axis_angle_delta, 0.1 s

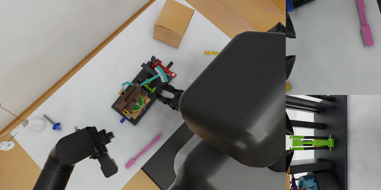R 236 -82 126, 77 9 -63, -12 99 0, 26. L 243 250 148, 1 0 -100, 26 97 0, 31. Camera 140 119 1049, 14 -14 -98, -70 -71 0

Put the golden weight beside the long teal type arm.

right position: 0.4 0.1 -0.4; rotation: -0.83 0.06 0.55 0.2; gripper: 2.6
left position: 0.0 0.0 0.0; gripper: 3.1
